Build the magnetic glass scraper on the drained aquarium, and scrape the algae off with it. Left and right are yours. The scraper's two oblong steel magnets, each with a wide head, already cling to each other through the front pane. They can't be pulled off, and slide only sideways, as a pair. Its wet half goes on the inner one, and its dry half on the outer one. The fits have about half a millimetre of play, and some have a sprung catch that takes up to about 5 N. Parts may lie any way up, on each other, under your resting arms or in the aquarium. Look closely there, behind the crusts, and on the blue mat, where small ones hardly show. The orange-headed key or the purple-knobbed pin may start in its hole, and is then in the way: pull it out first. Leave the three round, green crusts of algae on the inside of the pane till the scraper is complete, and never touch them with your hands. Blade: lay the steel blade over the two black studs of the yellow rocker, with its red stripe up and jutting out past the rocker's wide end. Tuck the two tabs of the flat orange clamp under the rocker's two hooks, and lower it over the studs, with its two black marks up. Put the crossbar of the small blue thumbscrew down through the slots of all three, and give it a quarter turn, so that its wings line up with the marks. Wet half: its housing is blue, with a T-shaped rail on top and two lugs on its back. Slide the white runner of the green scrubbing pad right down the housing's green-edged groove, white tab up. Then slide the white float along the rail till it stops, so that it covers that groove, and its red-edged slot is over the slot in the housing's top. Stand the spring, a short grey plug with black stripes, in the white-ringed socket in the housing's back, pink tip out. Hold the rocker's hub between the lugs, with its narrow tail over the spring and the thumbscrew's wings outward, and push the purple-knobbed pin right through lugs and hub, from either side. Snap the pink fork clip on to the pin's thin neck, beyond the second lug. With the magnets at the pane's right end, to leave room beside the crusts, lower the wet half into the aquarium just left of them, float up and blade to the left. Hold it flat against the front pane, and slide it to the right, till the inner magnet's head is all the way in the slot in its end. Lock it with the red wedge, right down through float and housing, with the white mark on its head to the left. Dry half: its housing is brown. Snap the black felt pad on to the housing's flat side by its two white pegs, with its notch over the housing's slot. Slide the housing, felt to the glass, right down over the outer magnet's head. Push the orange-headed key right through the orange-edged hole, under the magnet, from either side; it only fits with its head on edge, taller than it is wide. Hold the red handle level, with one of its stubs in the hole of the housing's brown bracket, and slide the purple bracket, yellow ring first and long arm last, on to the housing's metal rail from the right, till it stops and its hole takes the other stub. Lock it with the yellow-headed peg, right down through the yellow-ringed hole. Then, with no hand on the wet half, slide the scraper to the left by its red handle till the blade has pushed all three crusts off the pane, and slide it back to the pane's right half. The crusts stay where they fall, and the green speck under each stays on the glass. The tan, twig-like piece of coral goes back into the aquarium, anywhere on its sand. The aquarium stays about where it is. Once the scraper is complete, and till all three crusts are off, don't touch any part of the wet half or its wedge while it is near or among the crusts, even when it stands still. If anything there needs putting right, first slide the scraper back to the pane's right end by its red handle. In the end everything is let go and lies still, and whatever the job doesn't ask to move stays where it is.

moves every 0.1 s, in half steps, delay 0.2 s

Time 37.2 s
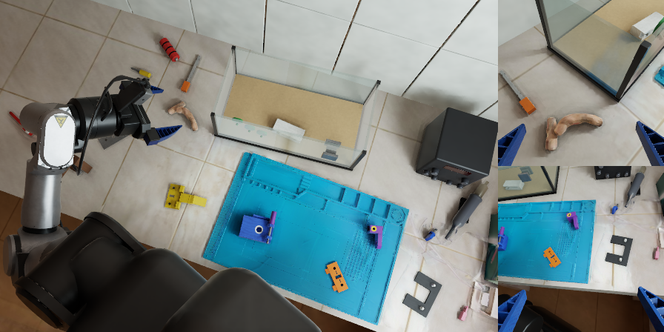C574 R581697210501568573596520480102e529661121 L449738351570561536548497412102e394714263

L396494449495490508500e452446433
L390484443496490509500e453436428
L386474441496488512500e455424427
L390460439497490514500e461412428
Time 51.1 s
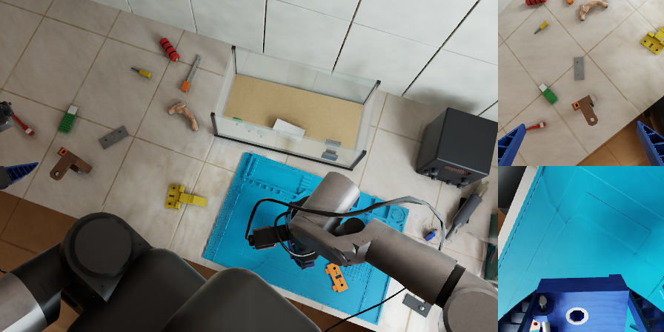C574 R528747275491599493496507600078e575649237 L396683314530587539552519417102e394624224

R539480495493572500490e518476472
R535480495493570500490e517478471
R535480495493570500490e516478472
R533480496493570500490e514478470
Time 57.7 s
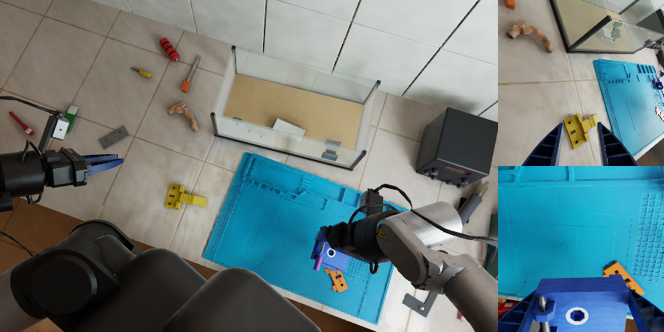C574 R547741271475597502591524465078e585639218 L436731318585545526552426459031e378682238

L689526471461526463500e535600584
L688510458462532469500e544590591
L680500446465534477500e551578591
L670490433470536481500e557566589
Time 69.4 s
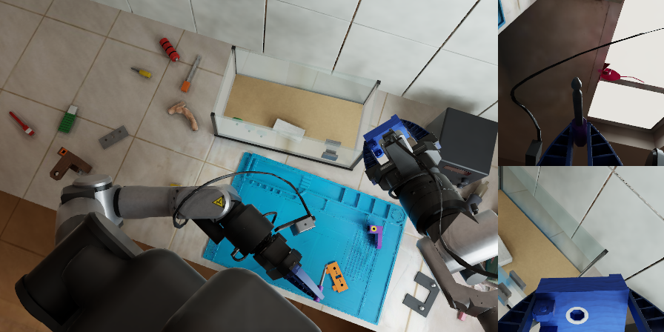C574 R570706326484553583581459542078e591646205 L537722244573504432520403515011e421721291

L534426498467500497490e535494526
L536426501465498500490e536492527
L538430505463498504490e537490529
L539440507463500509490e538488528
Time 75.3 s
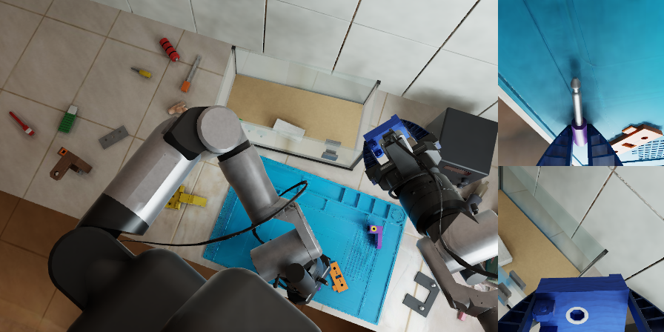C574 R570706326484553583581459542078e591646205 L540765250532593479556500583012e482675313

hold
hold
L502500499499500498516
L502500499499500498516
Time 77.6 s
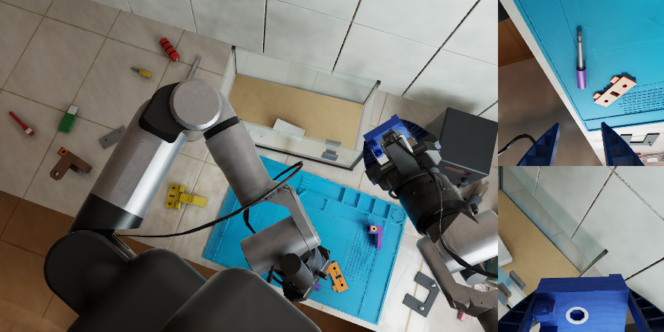C574 R570706326484553583581459542078e591646205 L537744251533592477555501583038e476662319

L515472482481488495500e478538511
L517466485479486496500e474544511
L521460492478484495500e467550511
L522456501474482492500e460554511
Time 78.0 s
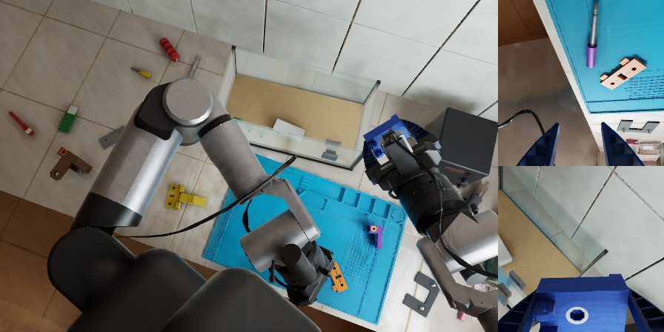C574 R570706326484553583581459542078e591646205 L540738248537587469549510587038e471669320

L521454511474480492500e452558510
L520454525473476493500e449562505
L520454540473472493500e443562502
L515458559474468495500e435562497
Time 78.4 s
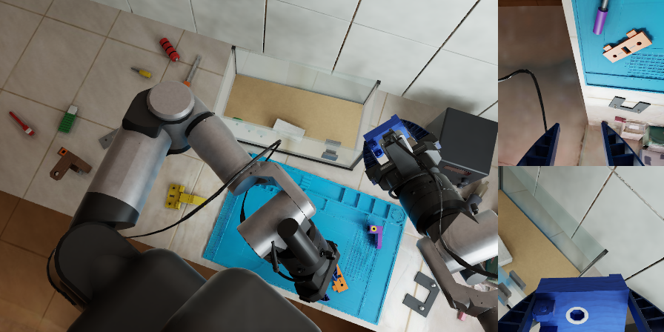C574 R570706326484553583581459542078e591646205 L545728250547578459537524590038e462680322

L508462575474466495500e430562493
L500472592476464496500e423560489
L488482606480460498500e419556482
L473492617481458500500e413550476
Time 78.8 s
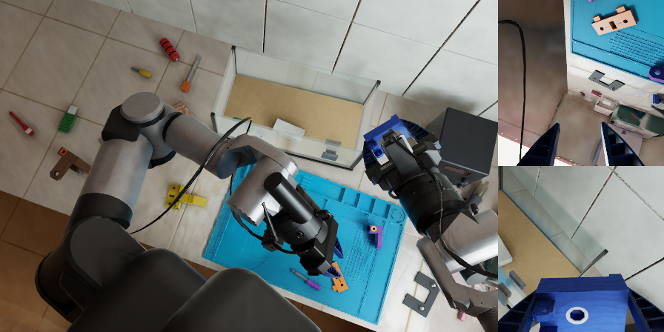C574 R570706326484553583581459542078e591646205 L547720265560569459517539591038e448692321

L459502628482456502500e407546470
L441514634484454505500e404538465
L424522636487454506500e403530461
L405528633491454508500e402522455
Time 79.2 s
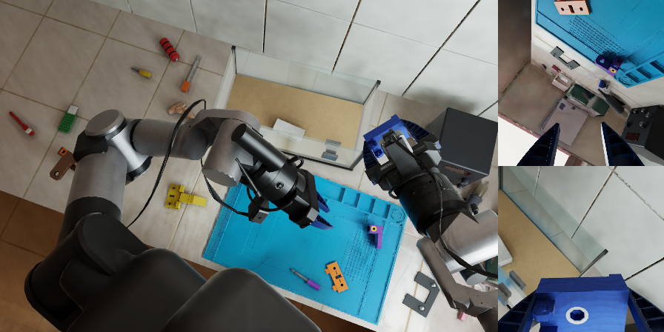C574 R570706326484553583581459542078e591646205 L539720291570566472488549586038e430701315

L389534629494454513500e404514451
L374536619495456515500e408504449
L360534609498456515500e407494444
L350532599500458519500e412486444
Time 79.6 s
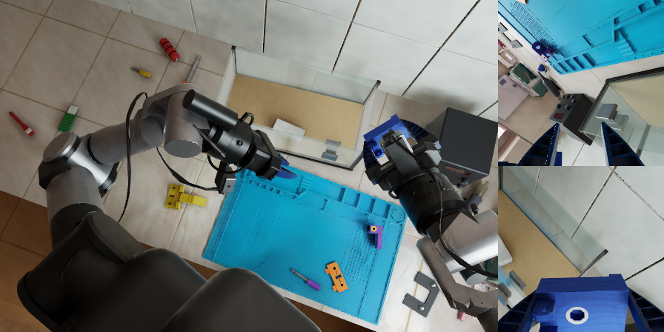C574 R570706326484553583581459542078e591646205 L517726318571570492458551575038e411704306

L343528584502460522500e420478446
L340520572503464524500e424472445
L340512560504466526500e432466446
L344504548506468525500e437460447
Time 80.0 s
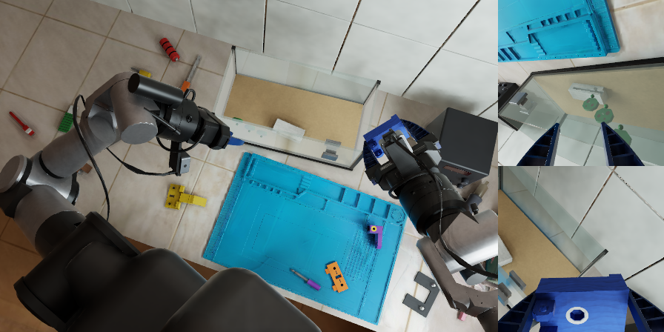C574 R570706326484553583581459542078e591646205 L485732336559580511431542560038e394701295

L351498537506472525500e443456448
L359492526506476525500e450454453
L371484518506478525500e458454458
L383480513505480523500e465456463
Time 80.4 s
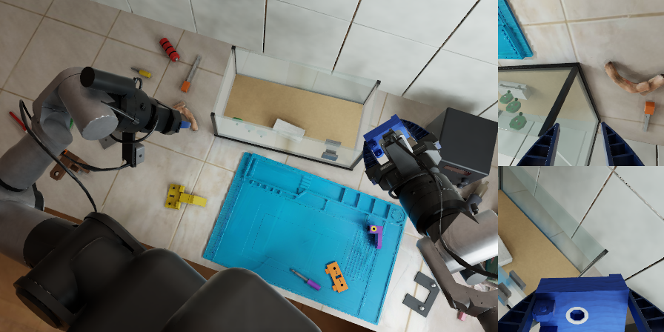C574 R570706326484553583581459542078e591646205 L454731345540588525414526545038e383693285

L398476509506484522500e471458468
L409476504505486520500e475460471
L424476502504488518500e481464476
L437478501502490515500e486468481
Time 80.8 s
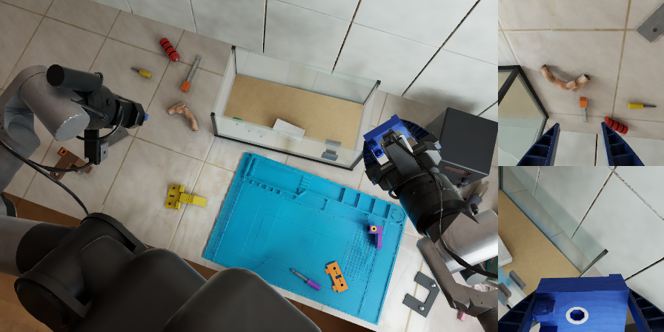C574 R570706326484553583581459542078e591646205 L432726347522592533407510535038e377684278

L453482500503494512500e489474486
L467486499502496508500e493482488
L480492498e495490491
L492498498e498496497
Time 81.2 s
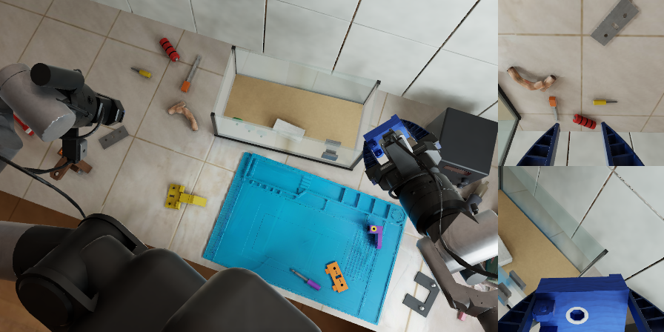C574 R570706326484553583581459542078e591646205 L422722347512593536405501530038e374679275

hold
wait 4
L496502505e501500502
L485510521501500497500e501504502
L467526539500500496500e503512501
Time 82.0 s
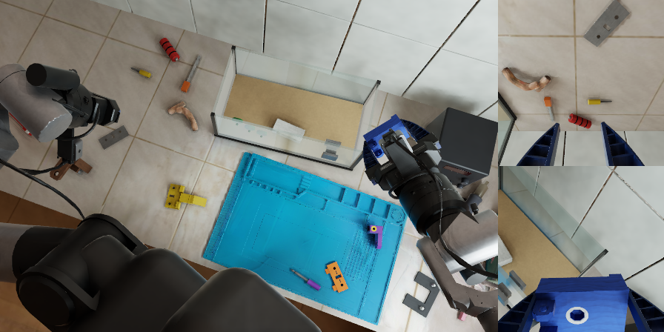C574 R570706326484553583581459542078e591646205 L421722347512593536405500530038e374679274

L450542552499498494500e504520500
L434556557500498493500e506526499
L417572553501496495500e507528496
L407586543e510528496
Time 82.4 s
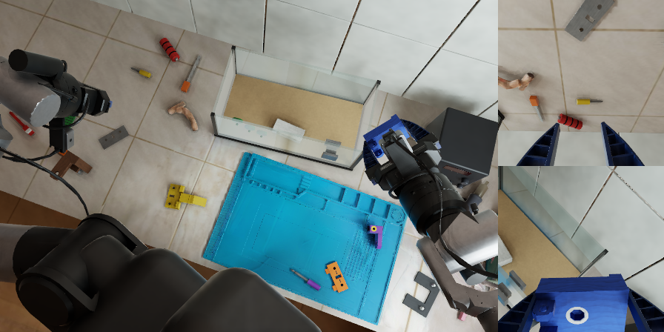C574 R570706326484553583581459542078e591646205 L411730357516592537405504531038e375682274

L400596528498496501500e509528499
L402596516497498507500e509526499
L412588502497498507500e510524501
L434570496497498507500e506518499
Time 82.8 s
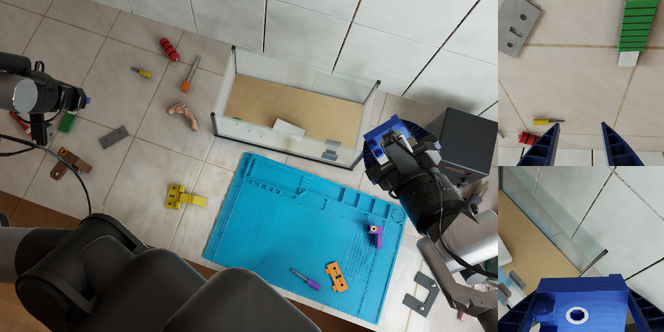C574 R570706326484553583581459542078e591646205 L391748364514592537405502530038e376687273

L460544492e504510500
L488516496e503504501
L500504500
hold
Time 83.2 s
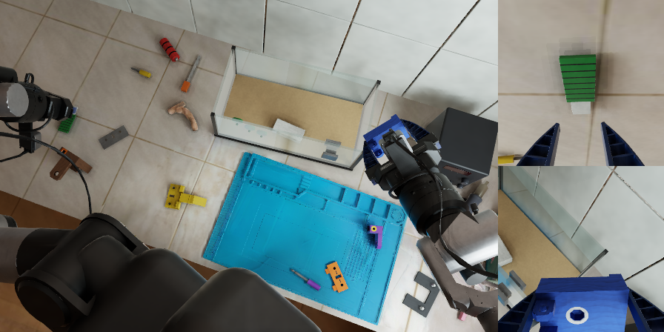C574 R570706326484553583581459542078e591646205 L381757363511593536404500529038e377690273

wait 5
L500516504e505508504
L500546512502500499500e513524511
L505556511e515528509
L505532504e509516504
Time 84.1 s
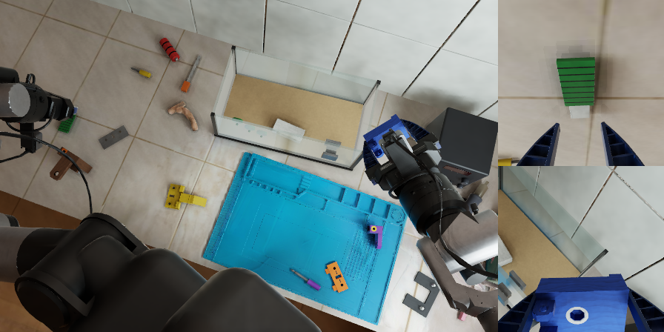C574 R570706326484553583581459542078e591646205 L381761365511592537405499530038e378691274

L504506502
hold
hold
hold
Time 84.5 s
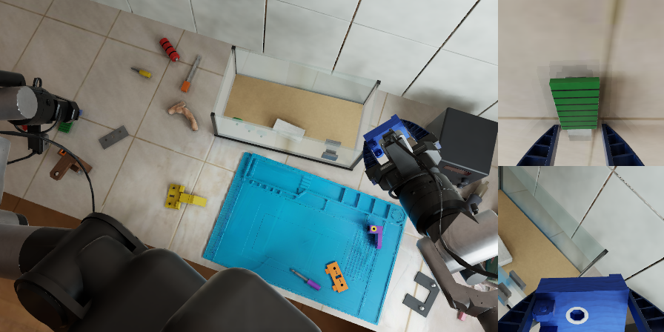C574 R570706326484553583581459542078e591646205 L382766366511592537404500529038e380694275

L499502498500500500462
L500502500500500500462
L500502500500500500477
L500502500500500500482
L500502500500500500482
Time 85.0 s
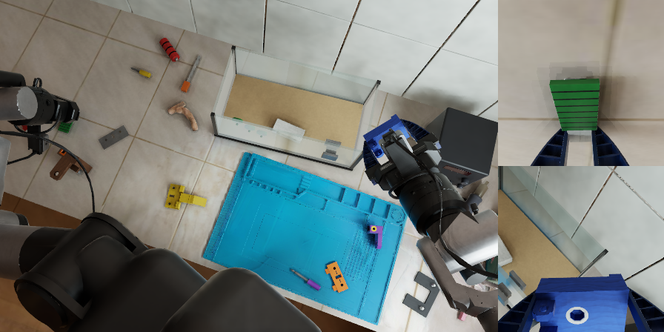C574 R570706326484553583581459542078e591646205 L382766366511592537404500529019e380694275

L499502498500500500482
L501502497
hold
R496500505503498498490e501504502
R484498512511488491490e501508506
R463494520517474482490e500514512
R446496526527464474490e500522519
R427492526535458469490e497528523
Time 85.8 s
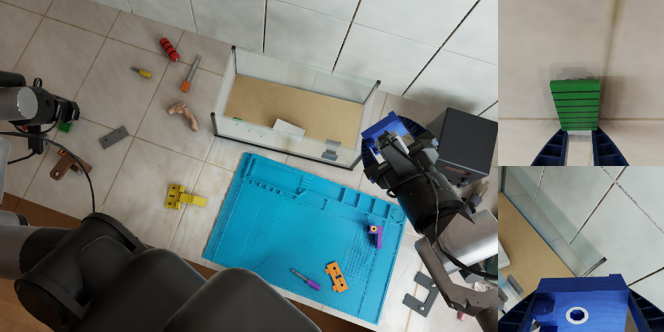C574 R566705328479548585573450546078e591648206 L382766366511592537404500530019e380694275

R407496517539450464490e497532525
R387496503545444463490e495536526
R377496486551442464490e495540526
R369498465553442468490e492542526
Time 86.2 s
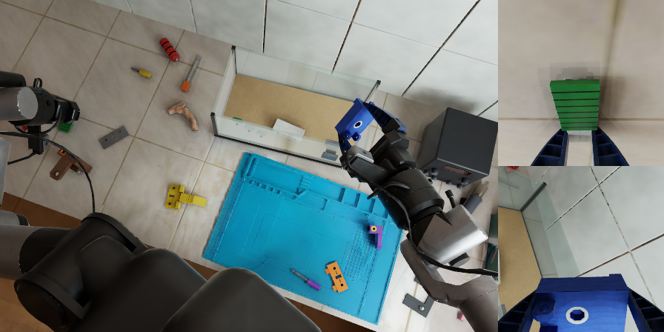C574 R547701333458529586536419546078e590653211 L382766366511592537404500529019e380694275

R367502448554442469490e491542524
R373504430553444475490e490542522
R385504420551448480490e491540520
R403504419547456488490e490536518
